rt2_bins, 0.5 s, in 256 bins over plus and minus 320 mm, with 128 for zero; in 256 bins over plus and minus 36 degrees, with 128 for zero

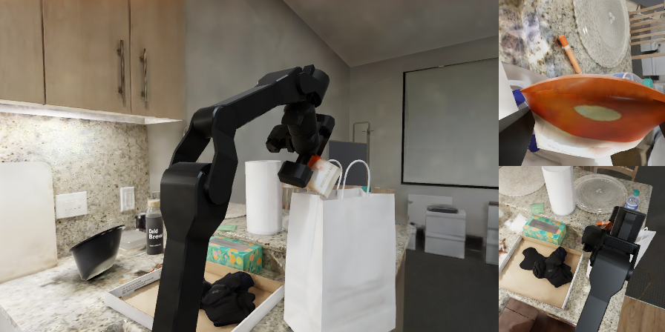R 461 9 403, 76 19 -62, 64 -12 76, 76. Camera -148 -246 443, 81 58 -6, 58 -81 -1

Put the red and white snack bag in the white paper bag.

0 138 118 122 150 132 99 35
